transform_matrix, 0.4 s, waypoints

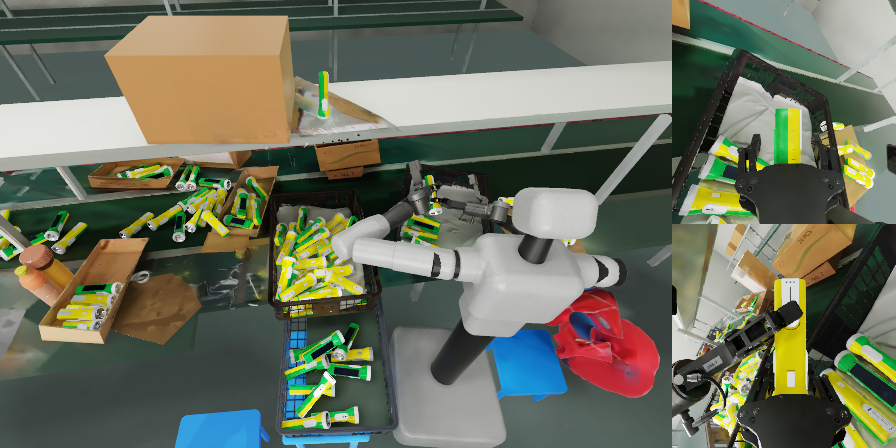R 441 151 242, 49 82 -28, 45 -52 -72, 37. L 501 163 272, 84 -36 -41, -10 -84 53, 69. Camera -573 515 1195, 67 3 -74, 5 -100 1
right matrix: 0.744 0.454 0.490 0.441 -0.227 -0.518 0.825 0.151 0.628 -0.725 -0.282 0.242; gripper: 0.037
left matrix: 0.537 -0.099 0.838 0.501 0.404 -0.842 -0.358 0.163 0.740 0.531 -0.412 0.272; gripper: 0.069

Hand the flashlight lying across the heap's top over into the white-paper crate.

right matrix: 0.752 0.442 0.489 0.468 -0.145 -0.612 0.778 0.113 0.643 -0.656 -0.396 0.204; gripper: 0.000
left matrix: 0.525 -0.253 0.813 0.463 0.256 -0.864 -0.434 0.206 0.812 0.436 -0.388 0.297; gripper: 0.070
